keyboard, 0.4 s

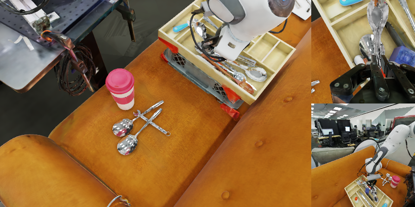R 199 559 515, -14 89 44, 96 0 29, 14. Camera 730, -1 89 46, 100 1 0

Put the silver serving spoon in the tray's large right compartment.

> f3 x14
